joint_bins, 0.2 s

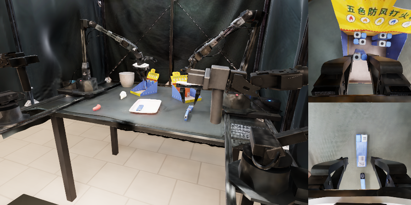R joints 12 -10 51 0 47 103, -54 -238 44, -1 1 -100, -3 -100 -1, 45. L joints 29 3 28 15 43 -42, 216 143 96, 28 -18 -94, -49 -87 2, 24. Camera -979 -378 350, 89 33 -32, 35 -94 0

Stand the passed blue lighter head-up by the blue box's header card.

129 128 129 128 128 129 194 128 128 128 128 128 128 0
